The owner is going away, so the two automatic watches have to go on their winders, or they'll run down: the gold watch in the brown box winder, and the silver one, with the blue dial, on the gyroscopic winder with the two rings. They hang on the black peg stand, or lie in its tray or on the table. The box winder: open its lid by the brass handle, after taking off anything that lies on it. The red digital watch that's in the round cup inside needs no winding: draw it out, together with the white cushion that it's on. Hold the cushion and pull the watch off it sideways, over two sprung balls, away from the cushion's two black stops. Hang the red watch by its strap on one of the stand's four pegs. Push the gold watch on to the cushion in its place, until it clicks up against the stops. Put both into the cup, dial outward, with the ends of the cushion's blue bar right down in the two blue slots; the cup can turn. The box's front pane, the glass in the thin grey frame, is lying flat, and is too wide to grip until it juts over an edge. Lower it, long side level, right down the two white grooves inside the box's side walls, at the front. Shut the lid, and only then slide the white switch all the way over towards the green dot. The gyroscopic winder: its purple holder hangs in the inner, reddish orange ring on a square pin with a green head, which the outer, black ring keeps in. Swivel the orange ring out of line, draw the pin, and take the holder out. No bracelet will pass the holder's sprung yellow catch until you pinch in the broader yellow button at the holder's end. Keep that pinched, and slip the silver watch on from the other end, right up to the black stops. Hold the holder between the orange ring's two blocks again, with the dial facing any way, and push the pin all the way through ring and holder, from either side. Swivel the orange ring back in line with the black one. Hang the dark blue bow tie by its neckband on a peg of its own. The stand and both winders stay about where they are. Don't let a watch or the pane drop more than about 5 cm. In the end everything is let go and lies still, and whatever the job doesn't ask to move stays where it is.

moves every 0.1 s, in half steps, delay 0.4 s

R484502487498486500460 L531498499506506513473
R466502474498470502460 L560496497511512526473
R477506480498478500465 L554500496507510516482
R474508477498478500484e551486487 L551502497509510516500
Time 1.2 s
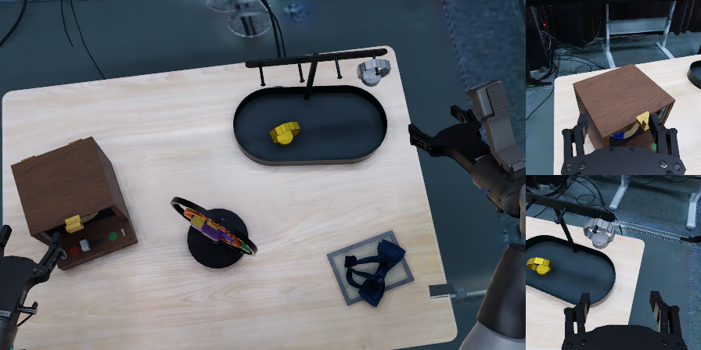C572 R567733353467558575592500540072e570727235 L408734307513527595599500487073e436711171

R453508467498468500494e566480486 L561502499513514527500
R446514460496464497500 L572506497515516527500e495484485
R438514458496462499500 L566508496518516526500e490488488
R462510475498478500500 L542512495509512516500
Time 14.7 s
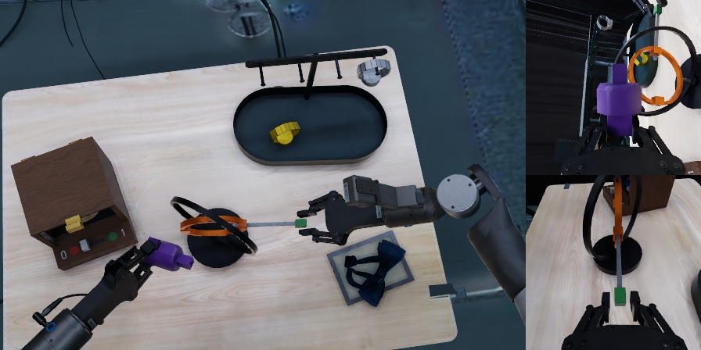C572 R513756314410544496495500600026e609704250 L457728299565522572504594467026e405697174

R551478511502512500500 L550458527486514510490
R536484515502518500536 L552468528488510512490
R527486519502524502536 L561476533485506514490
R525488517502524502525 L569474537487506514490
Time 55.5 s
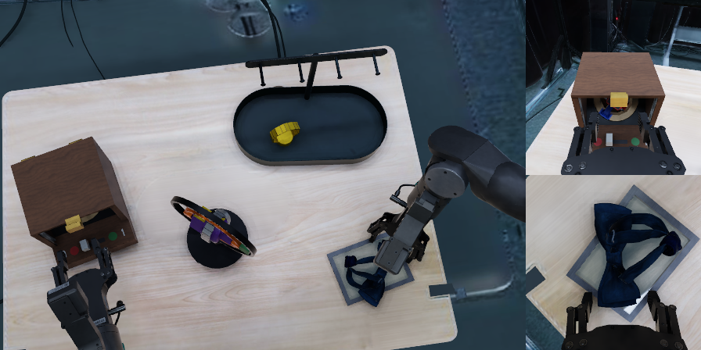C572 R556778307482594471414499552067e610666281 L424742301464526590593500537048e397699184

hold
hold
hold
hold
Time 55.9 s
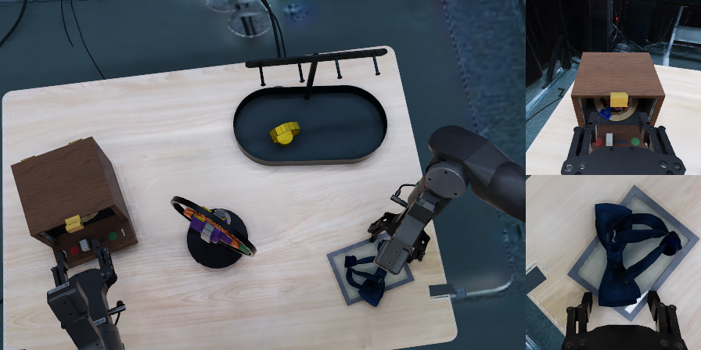C572 R556777307482594471414500552067e611666281 L424742301464526590593500537048e397699184

R500500500500498502489
R500498500500498502489
R500498502500500500460
R500500502500500500460
R500500502500500500460
R500500502502500500460
R500500502502500500460
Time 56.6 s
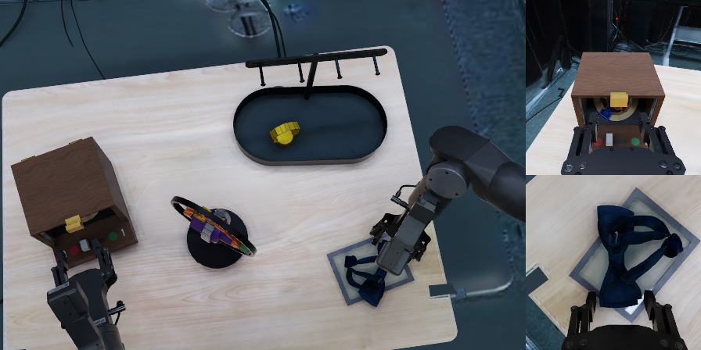C572 R556777306482594471414499551054e611666281 L424742301464526590593500537048e397699184

R500466502
R499432504
R495436526508508512490
R494456544514514521490
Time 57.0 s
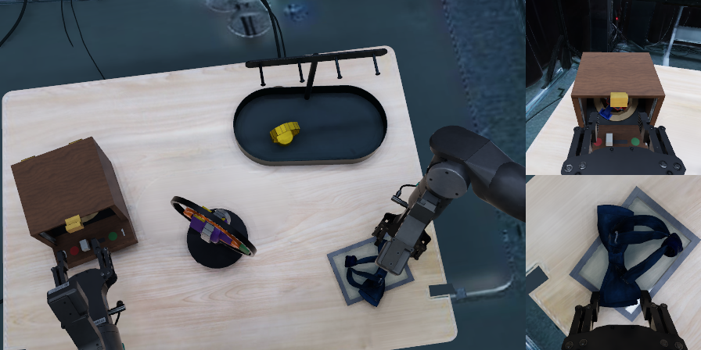C572 R556777306482594471414499551049e611665280 L424742301464526590593500537048e397699184

R501472551518518524490
R498476557520518526490
R502480557519518528490
R504484558519520528490
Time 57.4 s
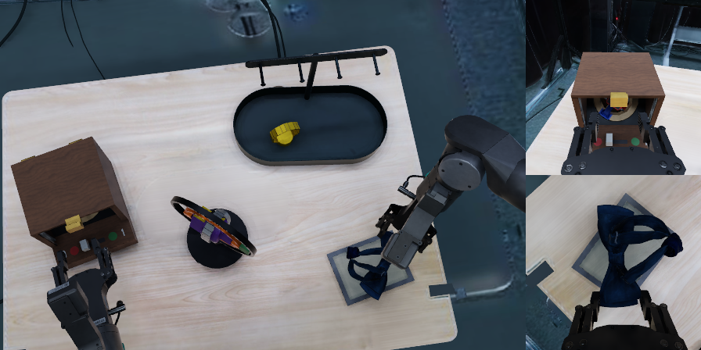C572 R556768308479594473415496553049e614662277 L424742301464526590593500537048e397699184

R506484556520520526490
R504482556520520526490
R504482556520520526490
R506484554518520526490
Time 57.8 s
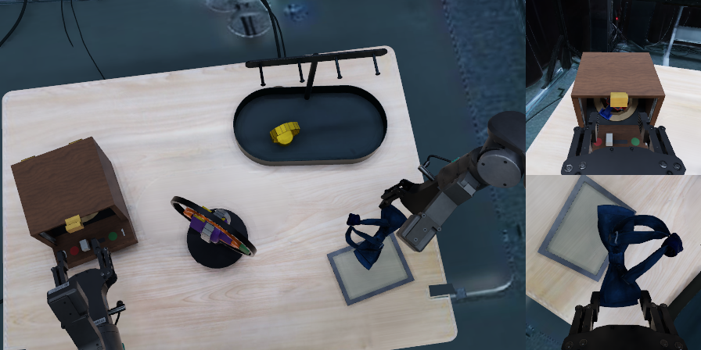C572 R555762321456590492427470562049e620661269 L424742301464526590593500537048e397699184

R506484554518518526490
R506484556520518526490e502520488
R506484554520520526490e501522492
R506484554517520528490
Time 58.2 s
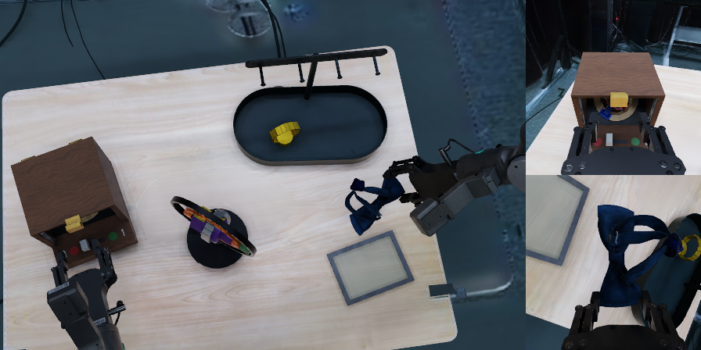C572 R555758333440579512445448565049e622662264 L424742301464526590593500537048e397699184

R504486554517518528490
R504486556518520526490
R505486552518520526490
R504486554520518526490
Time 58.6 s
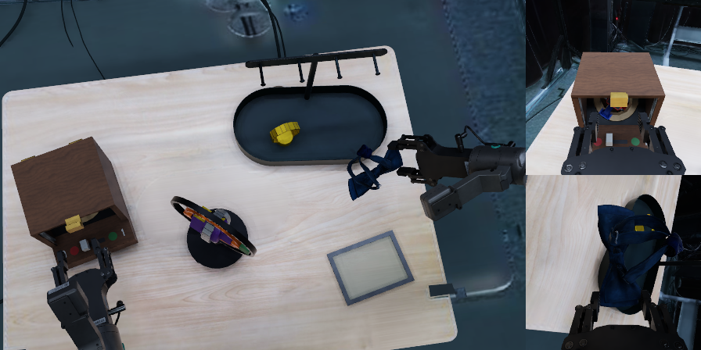C572 R555753345429563532466429562049e623665263 L424742301464526590593500537048e397699184

R503488549516516523490
R503492541513514521490
R502492533511512518490
R503500517506506509490
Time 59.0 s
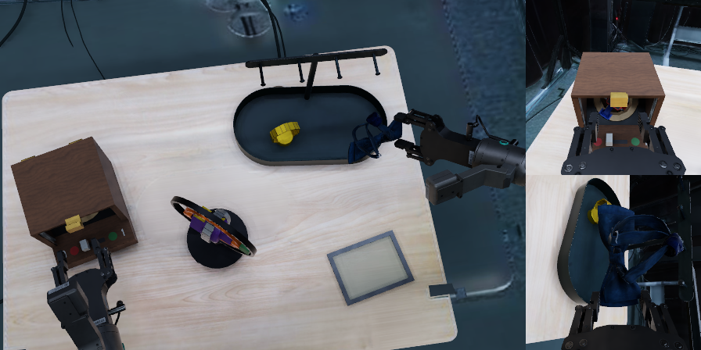C572 R556749355424545548486418555049e621668264 L424742301464526590593500537048e397699184

R501500514505506507490
R501496516506506509490
R499496516504506509490
R502498513503504507490
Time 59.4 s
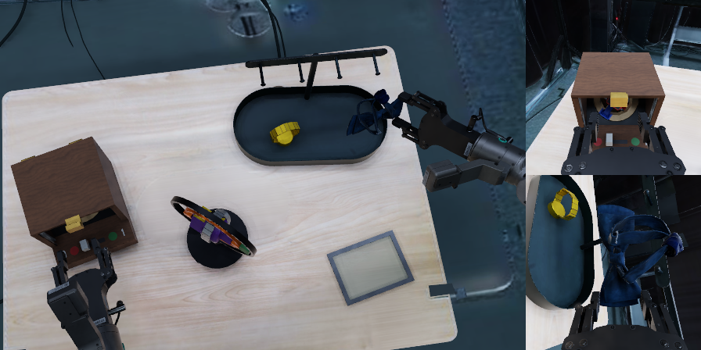C572 R556746364424526560506411546049e618673268 L424742301464526590593500537048e397699184

R502496513505504505490
R502498511505504505490e494518497
R500500510503504505490e494518497
R500498510503504507490
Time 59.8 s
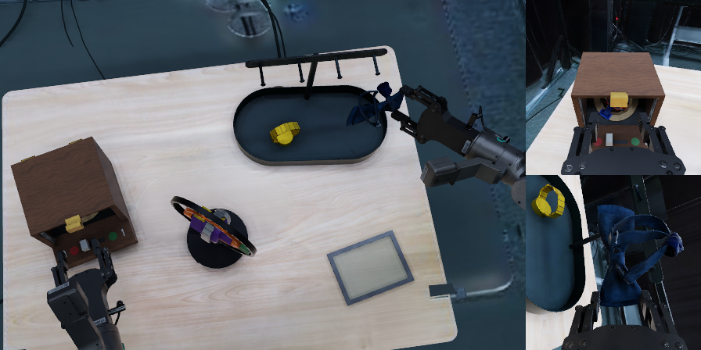C572 R556745367425520564512410543049e617676269 L424742301464526590593500537048e397699184

R501498508
hold
hold
hold
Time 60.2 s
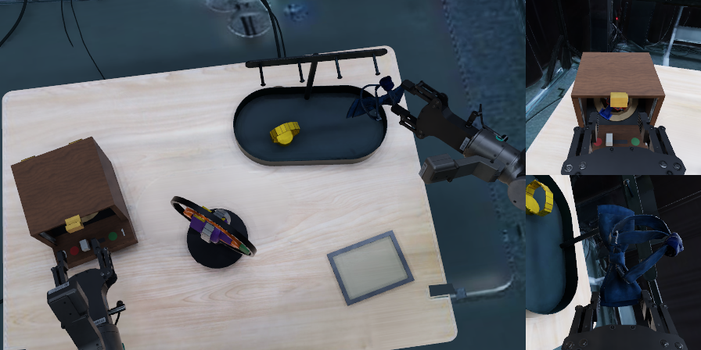C572 R557744370427515566516409539049e616678270 L424742301464526590593500537048e397699184

hold
R496504509502500500490
R492504519504500501490
R491504525504500501460
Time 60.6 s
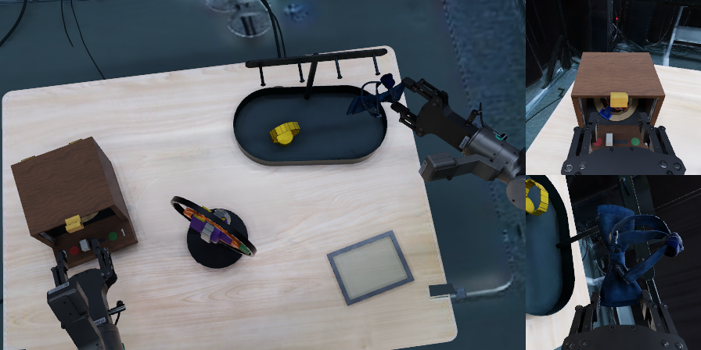C572 R557744370427514567518409539049e615679270 L424742301464526590593500537048e397699184

R495504526504500501460
R497504528504500501460
R499504530502500500460
R498502532
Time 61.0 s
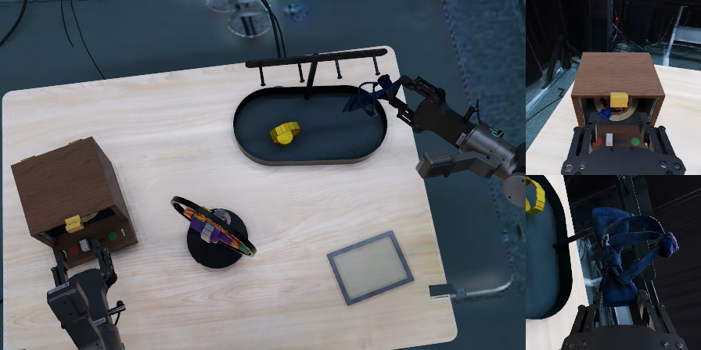C572 R556745373427513567518409537042e613681272 L424742301464526590593500537048e397699184

R498500532
R498498532
R499498530
R502506521
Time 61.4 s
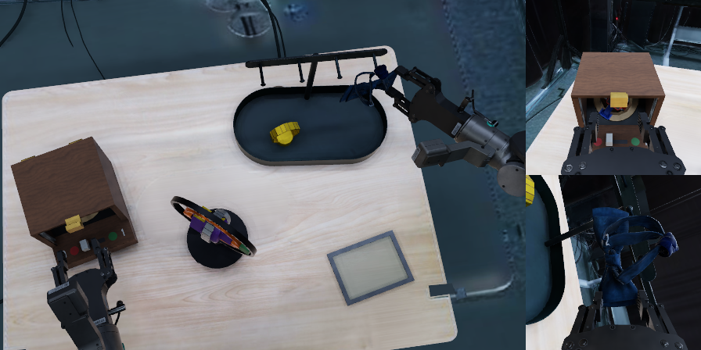C572 R555745378426511567519409536042e609684276 L424742301464526590593500537048e397699184

R504514509
R506520503
R504522501
R504518501
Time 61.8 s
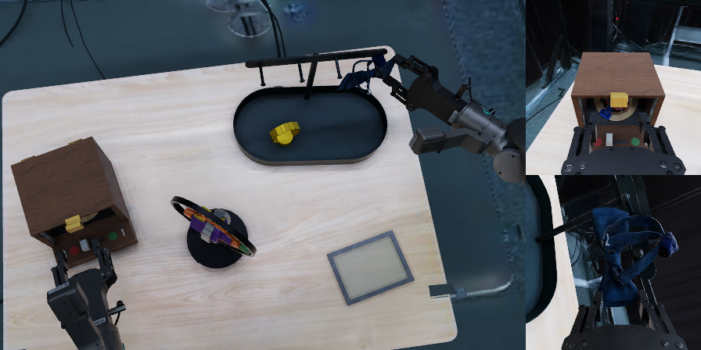C572 R554746384426511567519409536041e604687280 L424742301464526590593500537048e397699184

R504510499
R504510499
R502512498
R502516498
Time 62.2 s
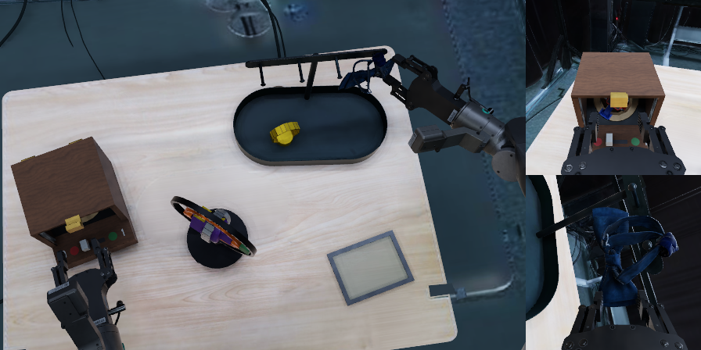C572 R555748385426510567519408535041e600689281 L424742301464526590593500537048e397699184

R502514498
R502510498
R500506498
R500504498
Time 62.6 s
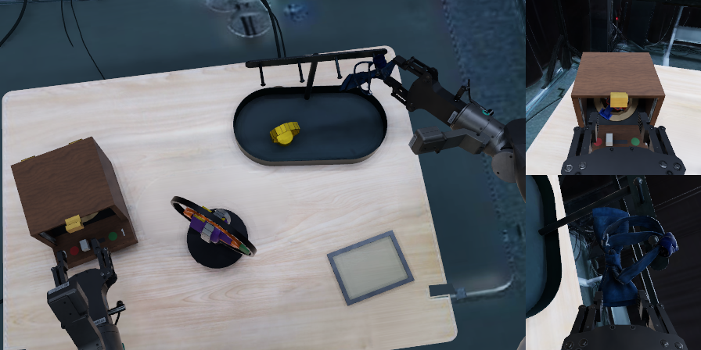C572 R555750385427510567519408535041e598691282 L424742301464526590593500537048e397699184

hold
hold
R498504498
R498504498
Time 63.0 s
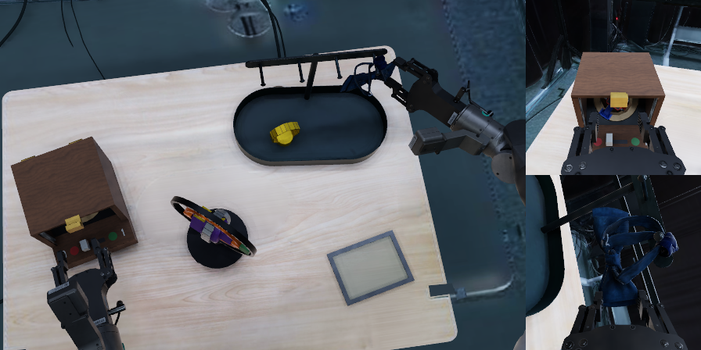C572 R556751385427510567519408535041e597692282 L424742301464526590593500537048e397699184

hold
hold
R500502498498498500530
R500502498498498500530
R500500500500500500527
R500498502500502500509
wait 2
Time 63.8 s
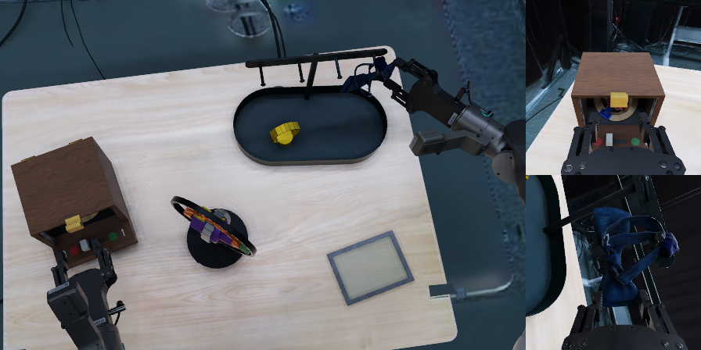C572 R556752385426511566519409536053e596692282 L424742301464526590593500537048e397699184

hold
hold
R511496494
R519496487
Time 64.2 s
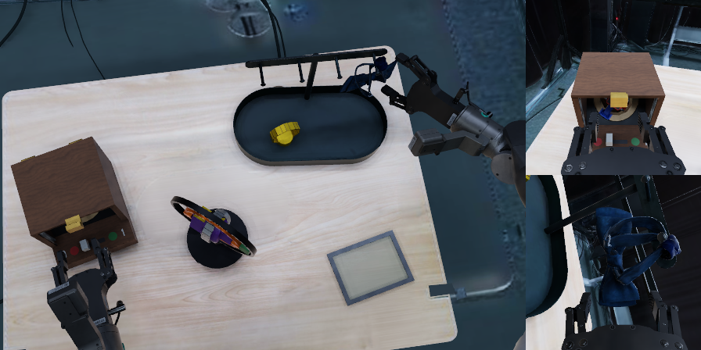C572 R556752385426511567519409536070e597692282 L424742301464526590593500537048e397699184

R519496485
R508500489
R506502489
R508502489
R510502488
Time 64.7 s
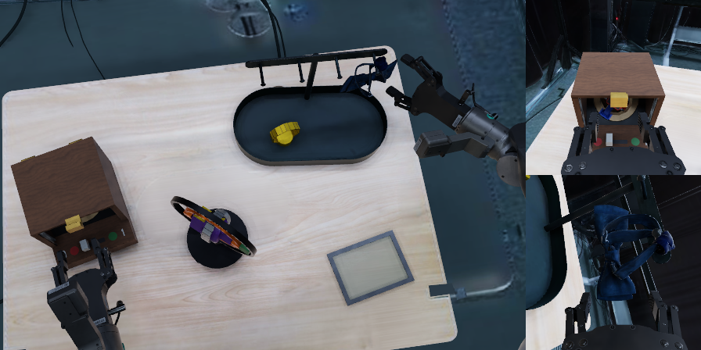C572 R558751383427511567519409536070e599691281 L424742301464526590593500537048e397699184

R508502489
R508502489
R510502490
R507502493
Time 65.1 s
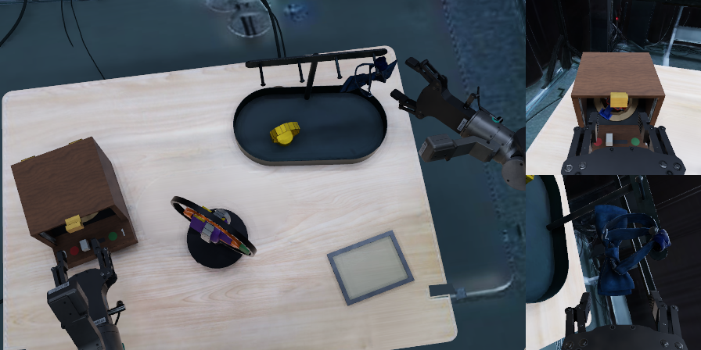C572 R560751382427511567519409536070e601690280 L424742301464526590593500537048e397699184

R503502496
R499502496
hold
hold
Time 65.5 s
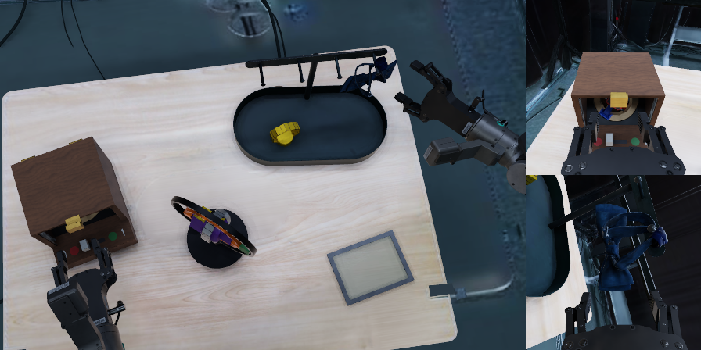C572 R562751380427511567519409536070e603689279 L424742301464526590593500537048e397699184

hold
hold
hold
hold
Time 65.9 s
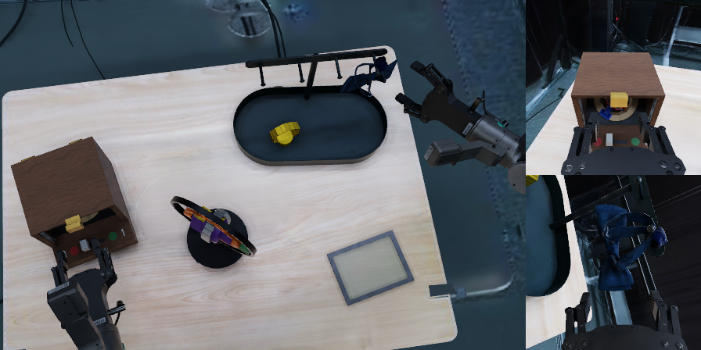C572 R562751380427511567519409536070e603689278 L424742301464526590593500537048e397699184

hold
L499502504
L498506510
L497508514498500502500
L496508513
L488508530
L482512545
L482508543e514524513
L486506534e513518508
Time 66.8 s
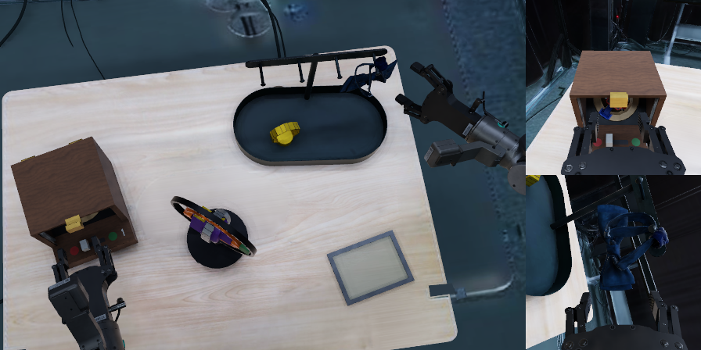C572 R562751380427511567519409536070e603689278 L423743303464527589593501537048e398701185

L491502517
L495498507
L498500502500500500495
L500500502500500500495
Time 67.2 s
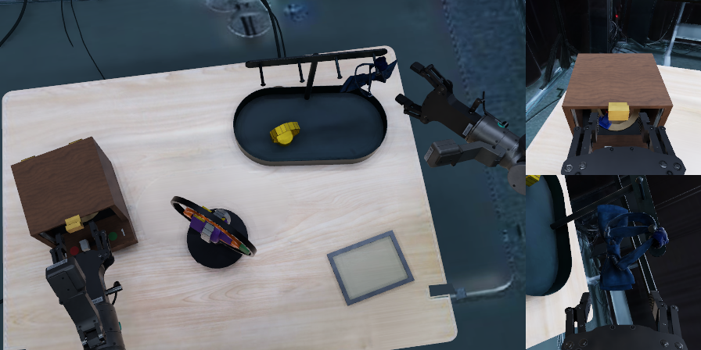C572 R562751380427511567519409536070e603689278 L421745310465527589593501537048e399704188

L500498502500500500494
L500498502500500500494
L499498504500500500494
L499498504500500500494
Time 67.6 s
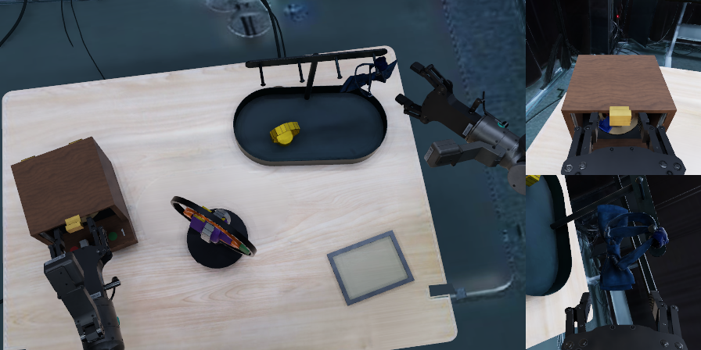C572 R562751380427511567519409536070e603689278 L420745311464527589593501537046e400705188

L500496502502500500494
L500498502502500500494
L500498502500500500494
L500500502500500500494
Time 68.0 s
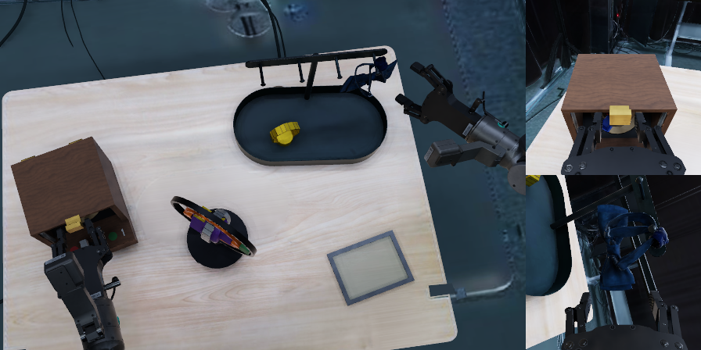C572 R562751380427511567519409536070e603689278 L420746311464528589593501537039e400705188

L500498502500502500494
L500498502502502500494
L500498502502500502494
L500500500500500502494
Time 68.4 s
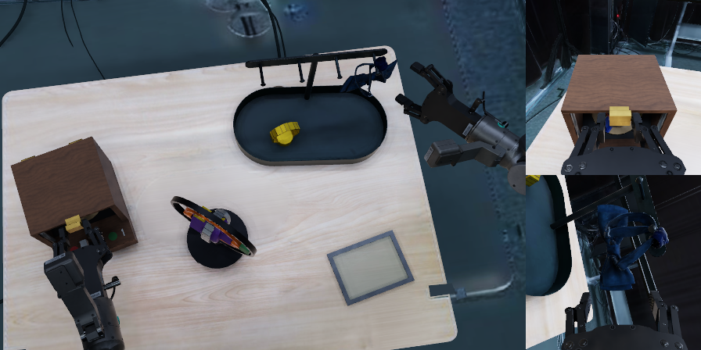C572 R562751380427511567519409536070e603689278 L420746311464528589593501537031e400705188

L498502500498500500494
L498502500500500500495
L498502500500500500495
L498488502502500502507
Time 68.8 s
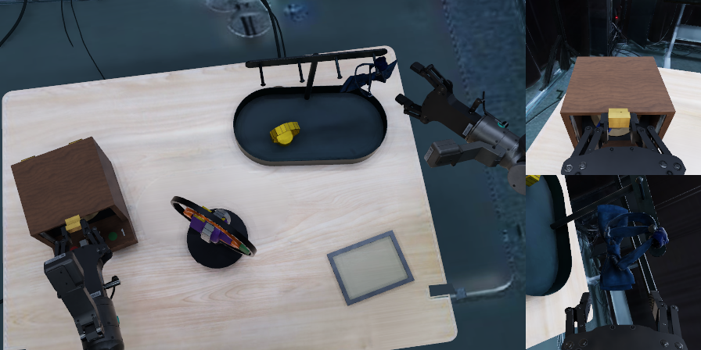C572 R562751380427511567519409536070e603689278 L420745311465527590593501536024e400705189

L497474504504500503500
L497452508508500503500
L494438511511500504500
L492426523511500504500
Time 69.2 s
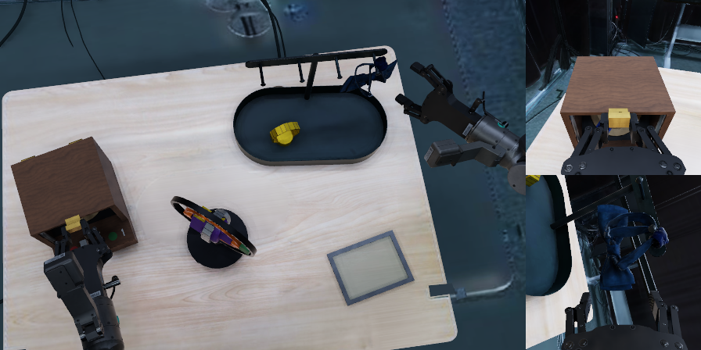C572 R562751380427511567519409536070e603689278 L420745311465527590593501537024e400705189

L488422530509500504500
L484418542508500503500e497506516
L481420547e500512522
L478428555
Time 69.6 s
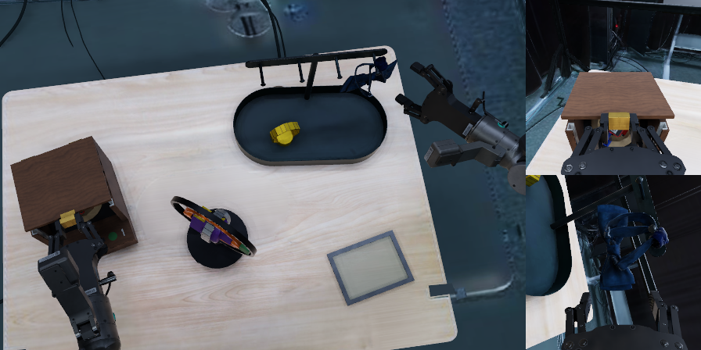C572 R562751380427511567519409536070e603689278 L420738312464523591593501537024e399704189

L476432563
L474442566502500500500
L474452566500500500500
L482468545
